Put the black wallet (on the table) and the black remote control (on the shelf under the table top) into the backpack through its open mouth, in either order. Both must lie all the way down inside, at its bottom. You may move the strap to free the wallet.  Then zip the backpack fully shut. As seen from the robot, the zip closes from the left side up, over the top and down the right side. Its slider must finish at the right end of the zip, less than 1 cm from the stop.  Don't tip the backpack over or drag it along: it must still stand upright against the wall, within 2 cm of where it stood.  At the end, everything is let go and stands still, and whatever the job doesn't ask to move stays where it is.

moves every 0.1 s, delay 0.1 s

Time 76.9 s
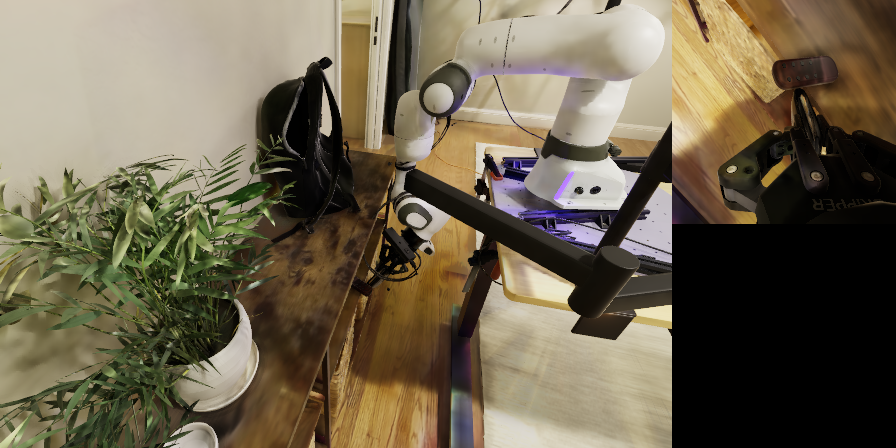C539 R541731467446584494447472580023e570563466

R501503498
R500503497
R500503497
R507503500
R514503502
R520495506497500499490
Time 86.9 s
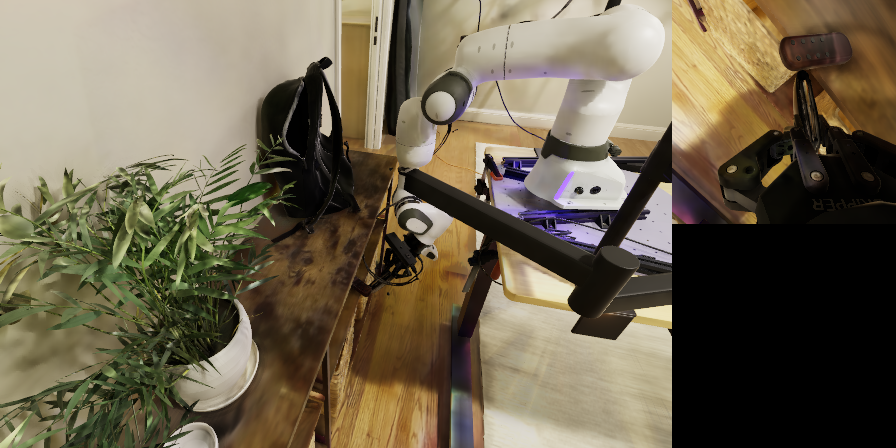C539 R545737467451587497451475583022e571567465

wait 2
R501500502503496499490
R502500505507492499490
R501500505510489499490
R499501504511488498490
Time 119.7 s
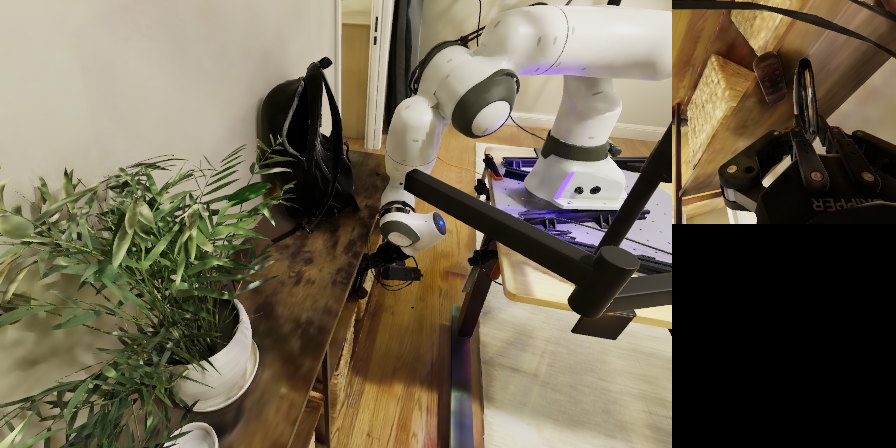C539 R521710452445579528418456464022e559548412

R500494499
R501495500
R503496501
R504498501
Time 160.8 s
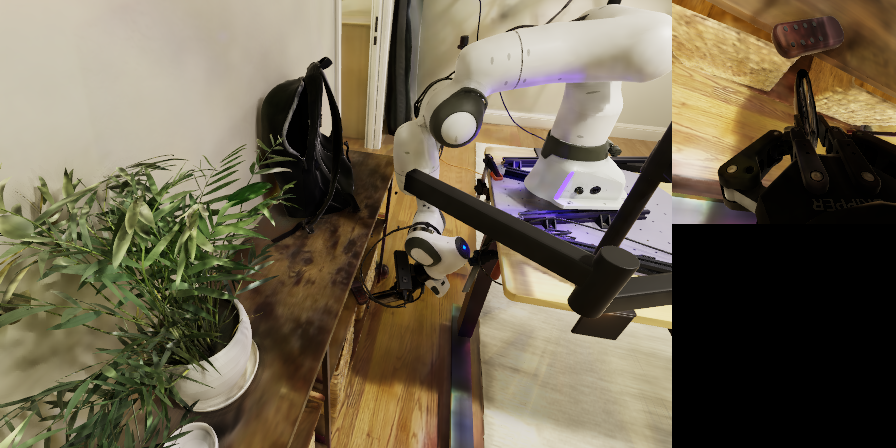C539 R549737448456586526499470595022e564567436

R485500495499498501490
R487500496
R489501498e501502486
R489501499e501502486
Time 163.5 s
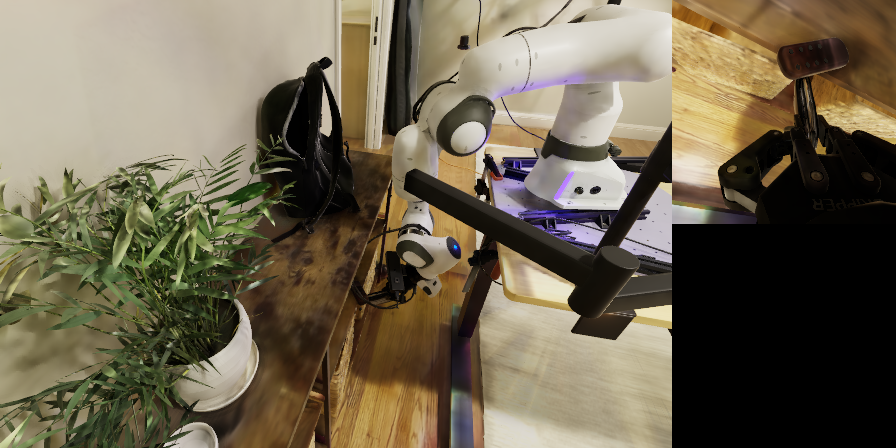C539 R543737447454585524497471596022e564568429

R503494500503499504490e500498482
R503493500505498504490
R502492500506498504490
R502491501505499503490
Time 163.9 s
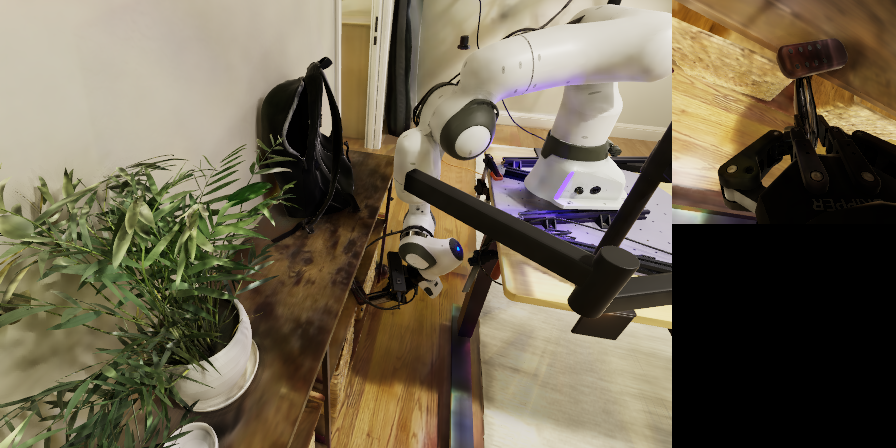C539 R543737447452584525496469595022e564569426

R502491502505499503490
R501491504504499502490e499495489
R501492504504499502490e498495491
R501492504503499502490
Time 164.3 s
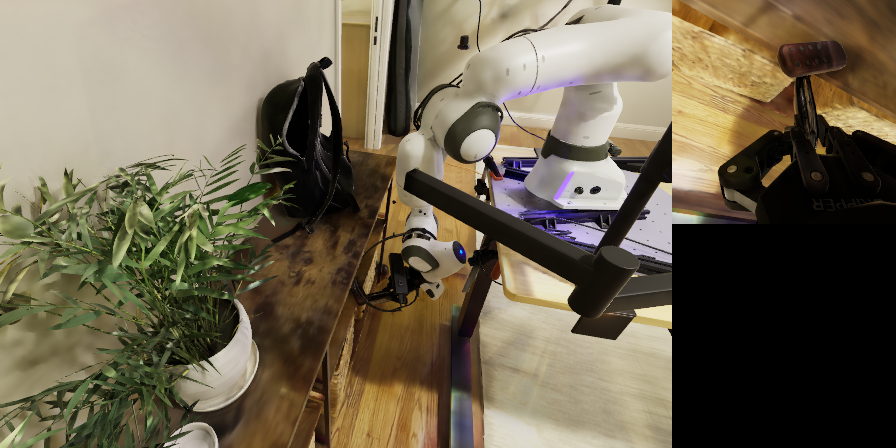C539 R543736446451583527496467594022e565569423

R501493503503500502490
R501493503
R501493503
R500494501
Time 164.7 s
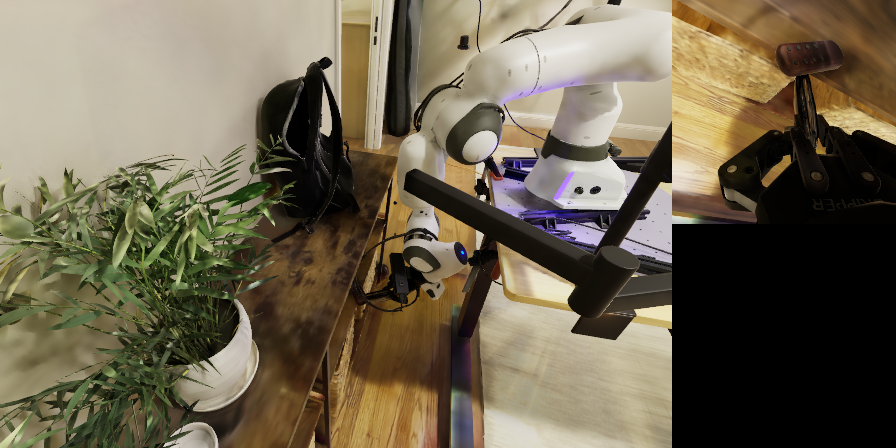C539 R544736447449581528497465594022e565568422

R499495500
R498496500
R498497500
R499498500
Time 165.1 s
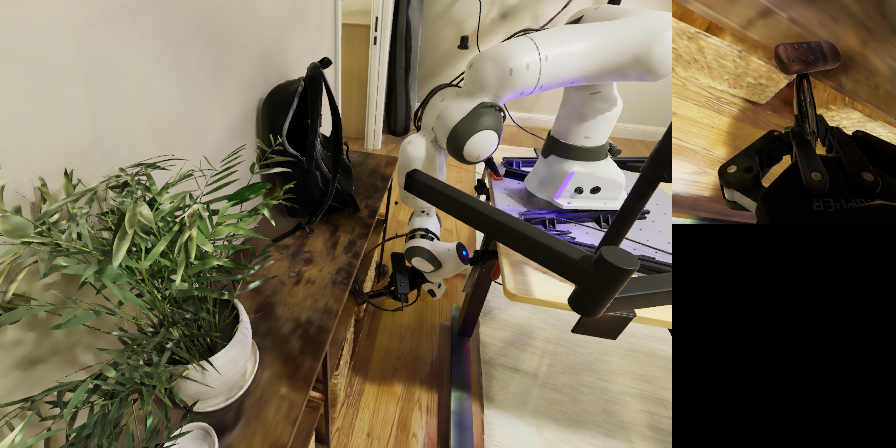C539 R544734447449581529497464593022e564568421

hold
hold
hold
hold
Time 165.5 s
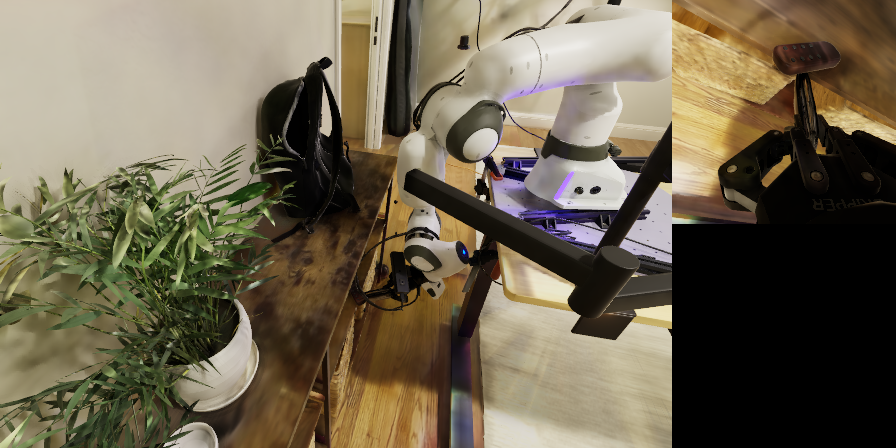C539 R543734447449581529496464593022e564567421

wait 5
R500500500
R499499500
R498498501
R497497501
R496495501
R495494501500500501490
R495493501e498495494
R495492501e498494493
R495492501
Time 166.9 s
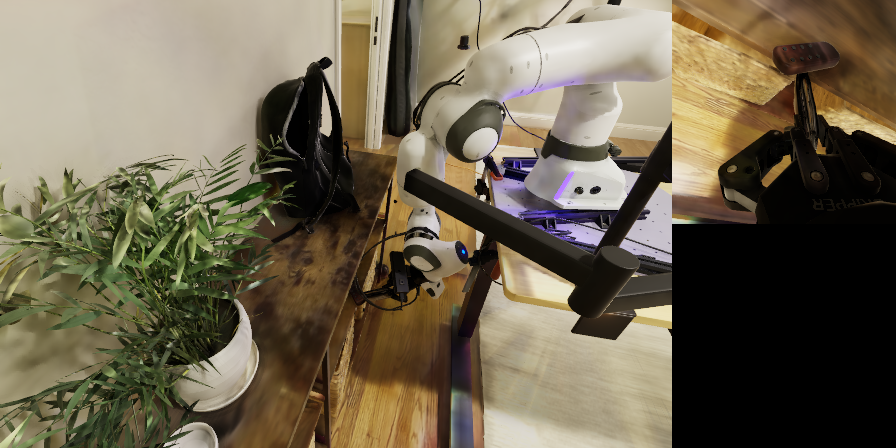C539 R543733447449581529496464593022e564567421

R494491501
R494490500499500500490
R493490500499500499490
R492489500498500498490
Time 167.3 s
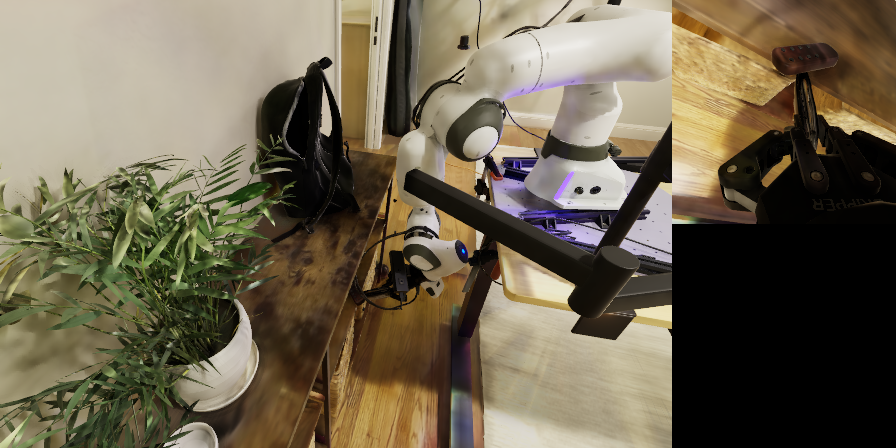C539 R542732447449581529496464593022e563565421

R492489500498500497490
R491488500498500497490
R491488499497500497490
R490488499497500497490
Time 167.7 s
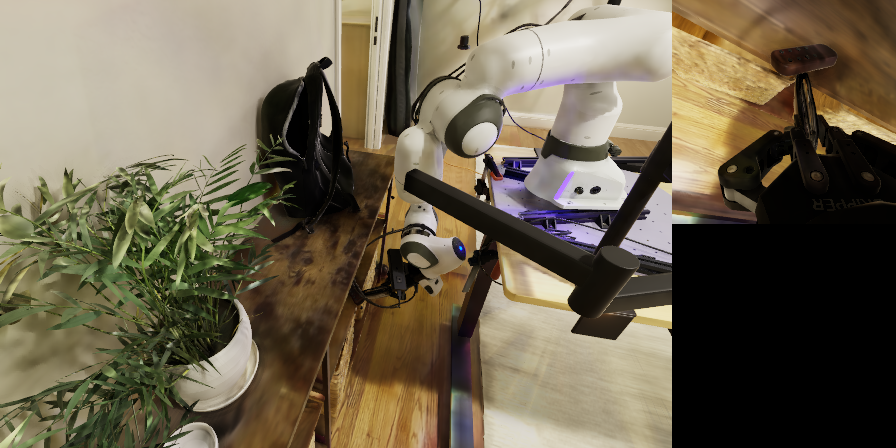C539 R541731447451582529496465593022e562563421

R490489499497499497490
R491490499497499497490
R491490499497499498490
R491491499497499498490
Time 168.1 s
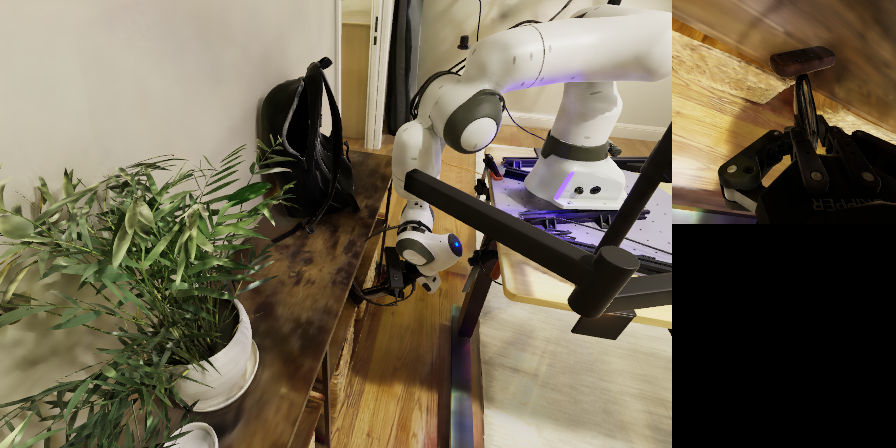C539 R540729447453584529496466594022e562561421

R491491498497499498490
R492492498497498498490
R492492498497498498490
R492493498497498498490
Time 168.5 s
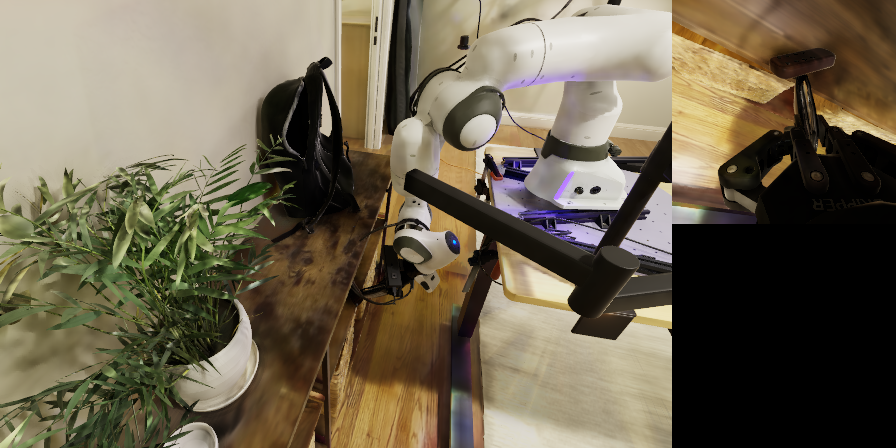C539 R539728446454584528496466594022e561560421

R492493498497499497490
R492493498497499498490
R492494498497499498490
R494495499497499498490
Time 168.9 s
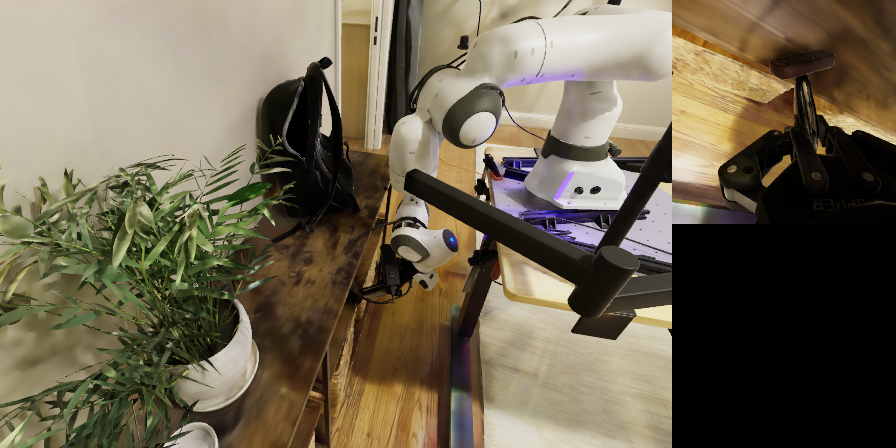C539 R538726446456585527495467594022e561559421

R494496499497498498490
R495497499498498499490
R495497500
R496497500e498496507
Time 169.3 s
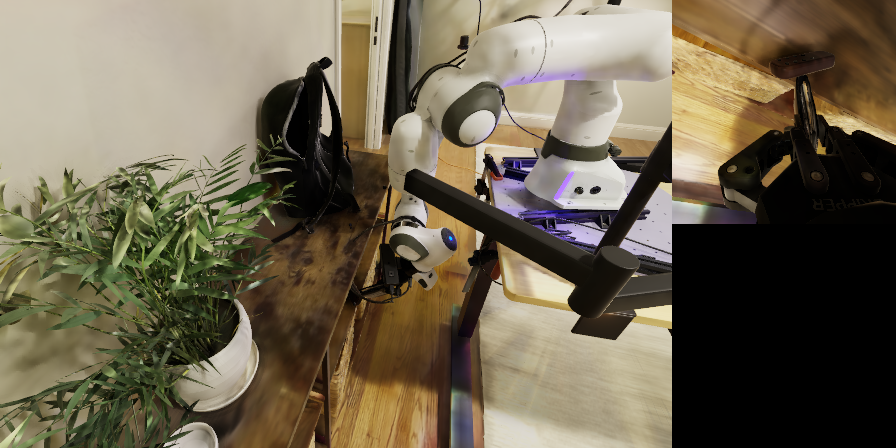C539 R538726446456586527495468594022e560558421

R496497499
R496498499
R496498499
R497499498
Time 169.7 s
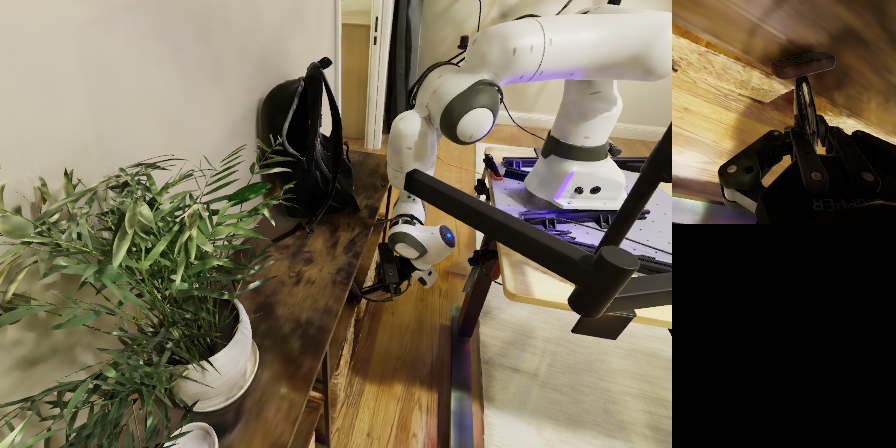C539 R537725446457587525493469595022e560557422

R498500499
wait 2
R499499498
R498498498
R498497497
R497496496
R497496496
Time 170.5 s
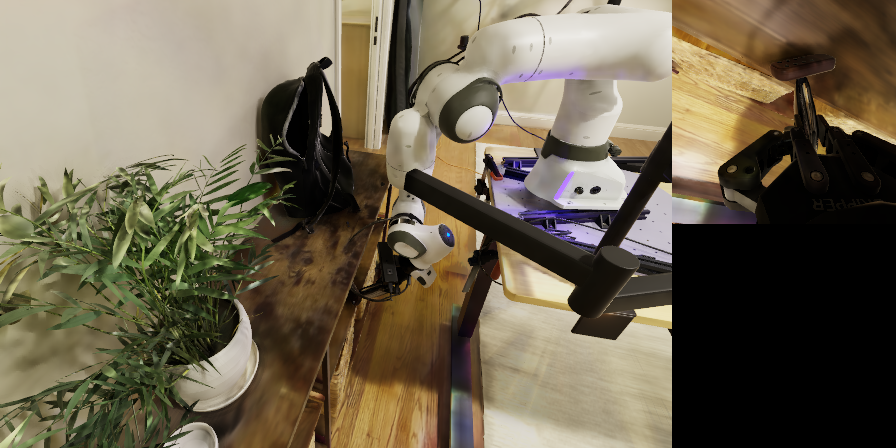C539 R537725446457587525493469595022e560557423

R497496496
R498496497
R499496497e498496503
R499496497e498496503
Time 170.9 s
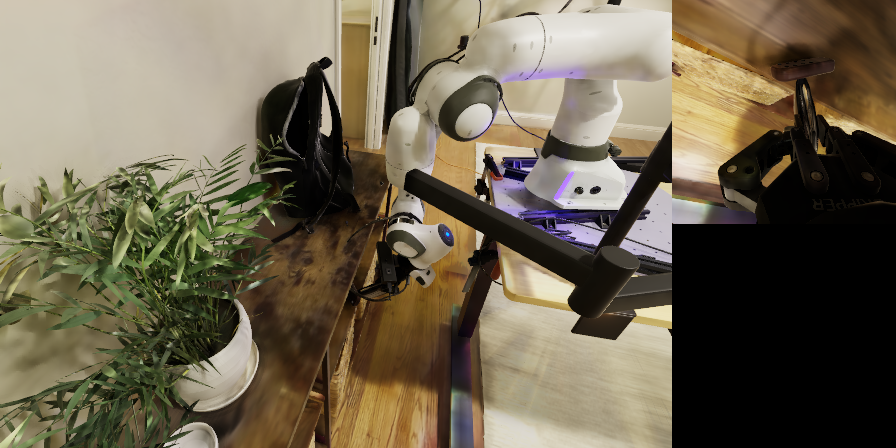C539 R536724445456586524493470595022e559556423

R500497497
R501497498
R501498498
R502498498
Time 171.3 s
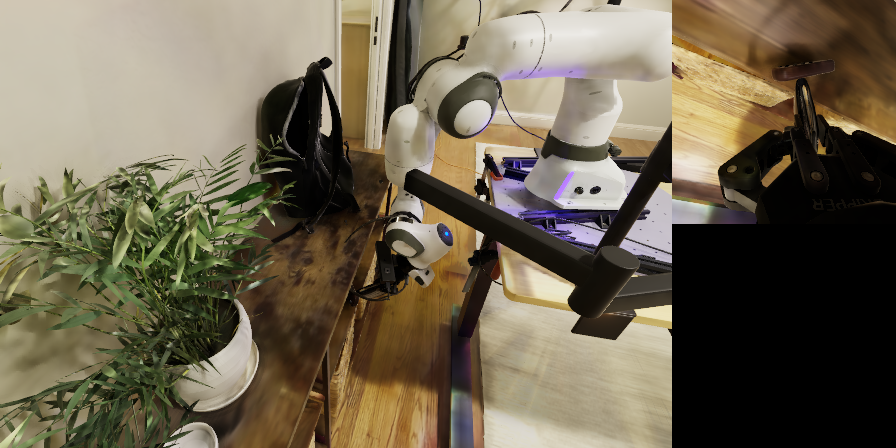C539 R534723444456586524494470595022e559555423

R502498498
R502499499
R502499499
R503499499
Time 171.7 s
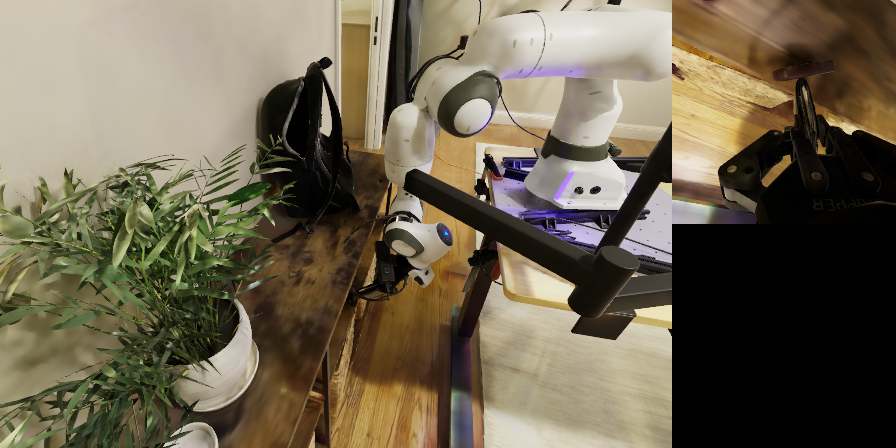C539 R534723443456586524494471595022e559554423

R503500499
R503500500
R504500500
R504500500
R504500500
R504500501
R504500501
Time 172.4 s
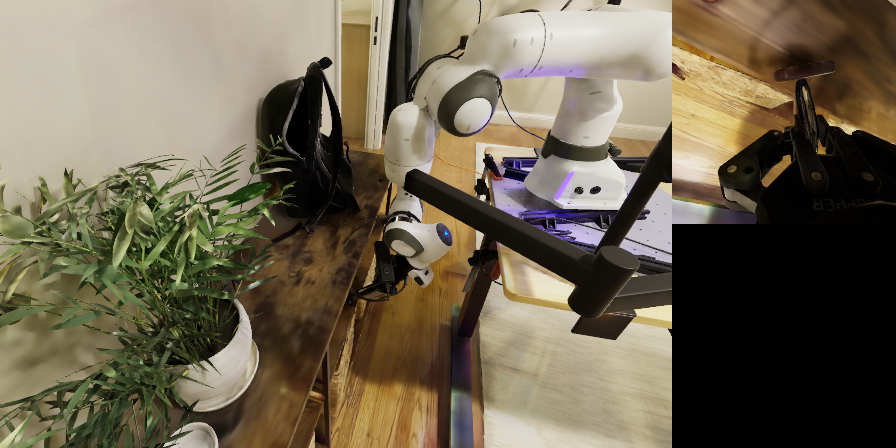C539 R533722443455586524493470595022e559554423

R504501502
R504501502
R503501501
R502500501
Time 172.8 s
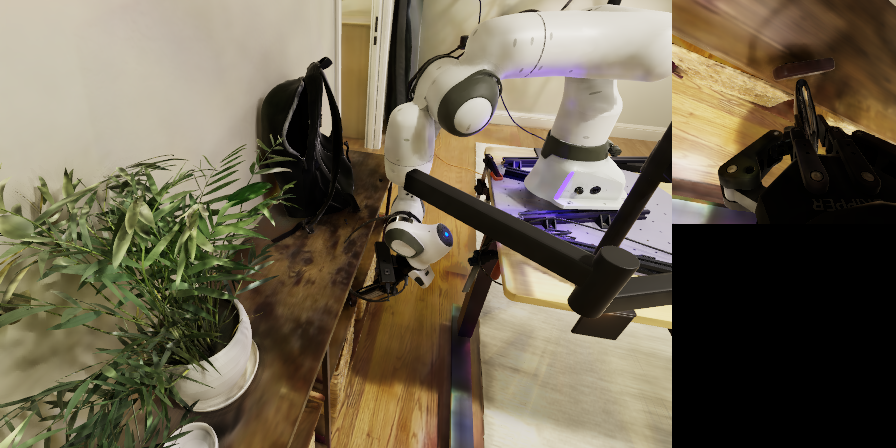C539 R534722443456586525493469595022e559554423

hold
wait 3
R504500502
R508500504
R512500506
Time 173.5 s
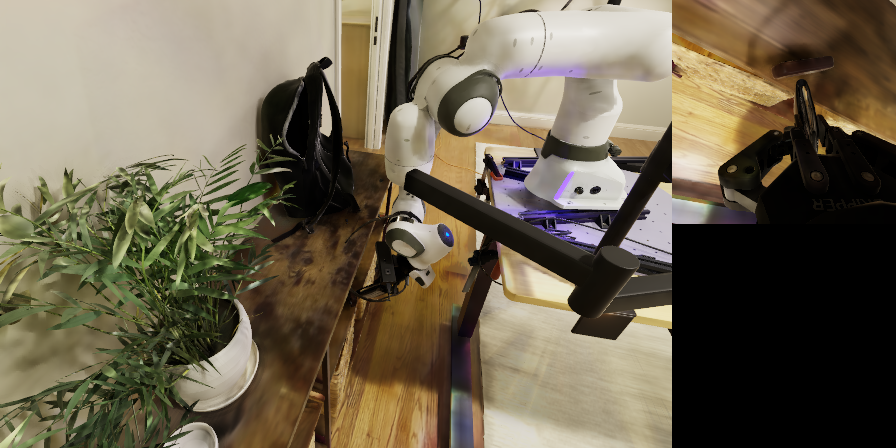C539 R535722443456586525493469595022e559554423

R514500507
R515497509
R515493512
R514483515498499502490
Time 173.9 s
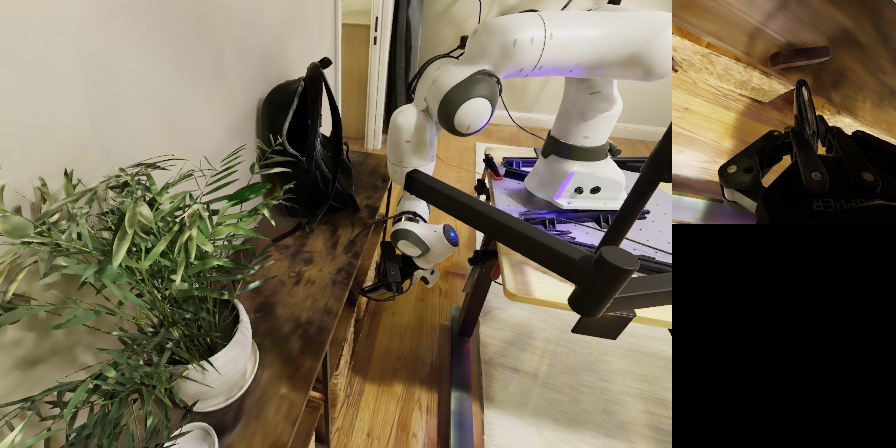C539 R539722445456586527493467594022e559553423

R512474518499499504490
R504465519501499508490
R497460518503499511490
R487462517505498514490
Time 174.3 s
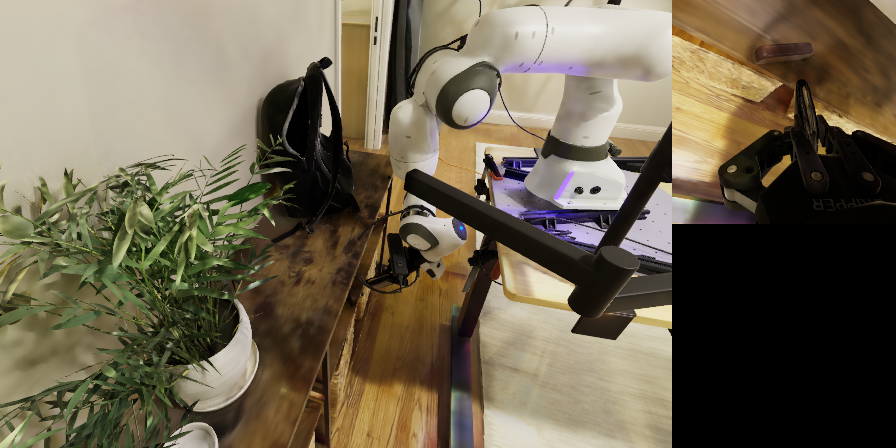C539 R542717451452583529494464593022e558550424

R480467516506497516490
R473478517507496517490e504503472
R470489518507496517490e508516471
R472500512505496514490
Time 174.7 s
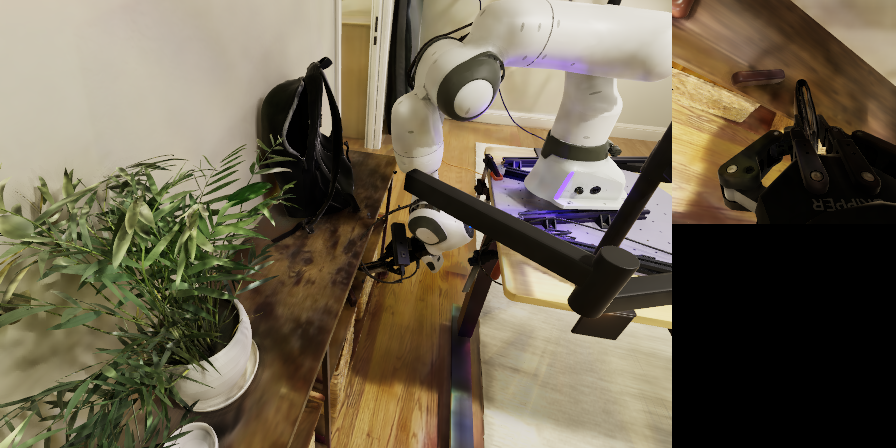C539 R536708457439572533497456590022e557546422

R476509507503496511490
R478517503502497509490
R479521503501497508490e512534486
R480523501500497506490e512534487
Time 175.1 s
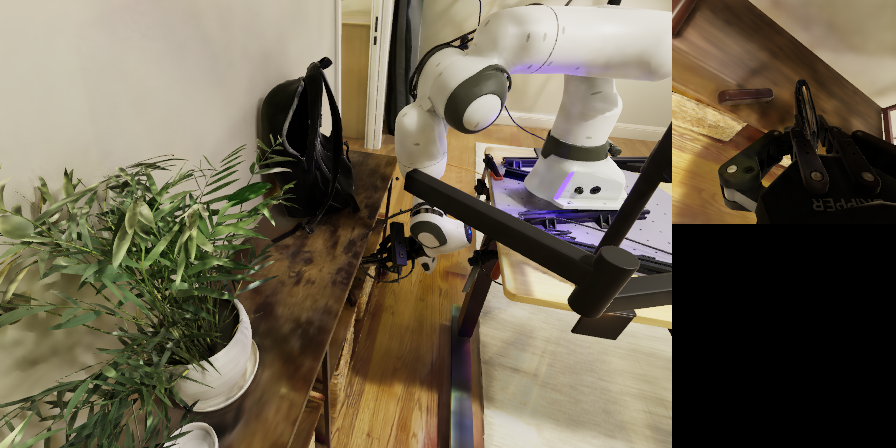C539 R530706460431563535499451587022e559550417

R481522499499497505490
R483521497498497505490
R487517497498498504490
R488516498498498503490
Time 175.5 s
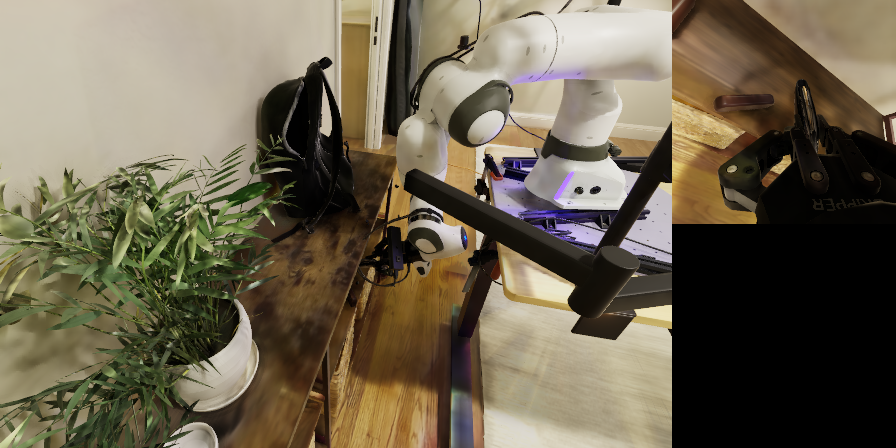C539 R527710460428560534499449586022e560555415

R488515498498498503490
R487515497498498503490e510521490
R487516496498498503490e510521489
R490515496498498503490
